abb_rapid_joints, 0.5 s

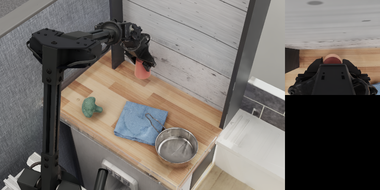R joints 19 24 9 -11 36 26, 402 113 71, 41 0 -91, 0 -100 0, 37. Camera -163 -340 771, 51 41 -75, 62 -78 0
MoveAbsJ [18.5,24.3,8.8,-11.5,35.6,25.7], vmax, fine, tool0;
g_MoveTo 36.9;

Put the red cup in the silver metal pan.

MoveAbsJ [15.1,17.1,15.8,-8.7,34.9,19.8], vmax, fine, tool0;
g_MoveTo 0.0;
